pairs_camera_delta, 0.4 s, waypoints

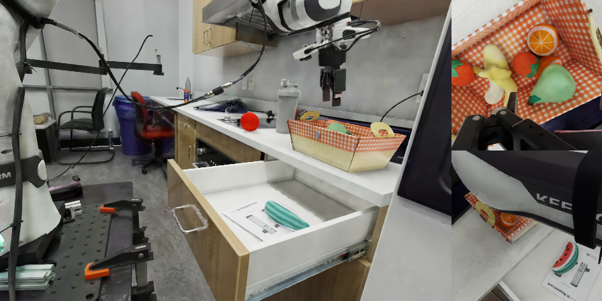R 329 -146 691, 14 93 35, 10 -37 93, 88. Camera 396, 6 -96 -28

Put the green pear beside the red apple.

position x=+11 y=+2 z=+5 rotation rx=+0.2 ry=-1.6 rz=+0.2 grip=+1
